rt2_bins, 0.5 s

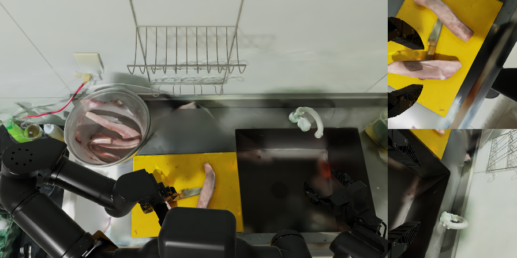R 277 -433 171, 77 32 -55, 39 -92 1, 105. L 193 118 114, -4 -5 -100, -49 87 -2, 75. Camera 70 20 1239, 34 -2 -94, -1 -100 2

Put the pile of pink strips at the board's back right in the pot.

0 128 128 128 128 128 128 0 123 125 76 129 130 125 95
